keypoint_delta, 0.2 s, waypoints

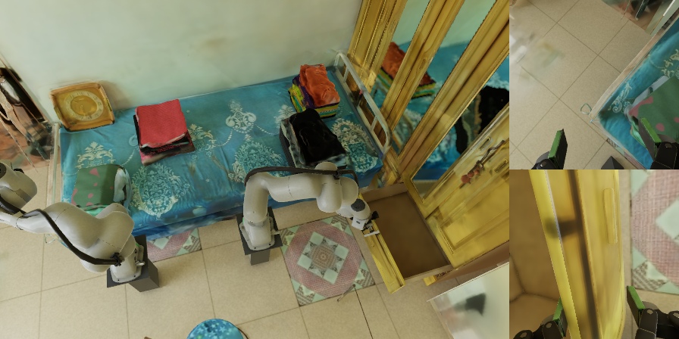R 666 1884 798, 42 90 11, -87 44 -24, 72. L -1052 1315 698, -44 87 22, 45 0 90, 88. Camera 2207, 0 85 52, 100 0 0

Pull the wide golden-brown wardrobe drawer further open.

R497485500496502500504498502
